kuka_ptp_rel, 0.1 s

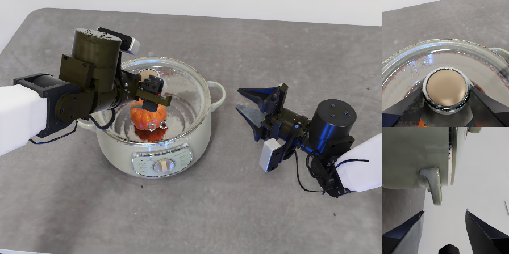R joints 20 116 45 71 -35 -89, 423 -48 127, 58 82 -4, 6 1 100, 43. L joints -23 83 57 -7 -1 0, 406 137 176, 75 -31 -58, -37 -93 1, 45. Camera -40 16 623, 61 5 -79, 8 -100 0

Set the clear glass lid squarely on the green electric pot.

R: PTP_REL {A1 -0.19, A2 0.50, A3 0.23, A4 0.35, A5 -0.41, A6 -0.69}
R: GRIP(39.9)
L: PTP_REL {A1 0.13, A2 0.32, A3 -0.05, A4 -0.11, A5 0.26, A6 -0.24}
L: GRIP(26.5)
